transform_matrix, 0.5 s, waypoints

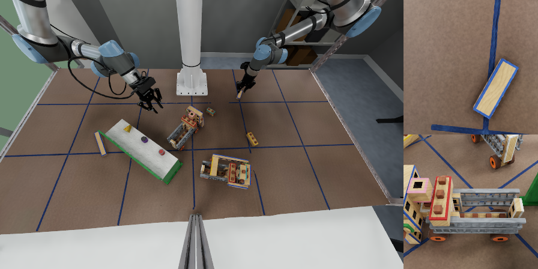R 428 -190 233, 31 40 -86, 79 -61 0, 41. L 179 382 104, -5 -2 -100, -9 100 -2, 44. Camera 857 1 809, -41 7 -91, 6 100 5
right matrix: 0.526 0.792 0.312 0.428 0.682 -0.611 0.401 -0.190 0.508 0.002 -0.861 0.233; gripper: 0.041
left matrix: -0.994 -0.094 -0.055 0.179 -0.093 0.995 -0.022 0.382 0.056 -0.017 -0.998 0.104; gripper: 0.044

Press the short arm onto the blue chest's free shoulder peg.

right matrix: 0.526 0.792 0.312 0.428 0.682 -0.611 0.402 -0.190 0.508 0.002 -0.861 0.233
left matrix: -0.913 0.408 0.001 0.178 0.408 0.913 0.001 0.383 0.000 0.001 -1.000 0.072
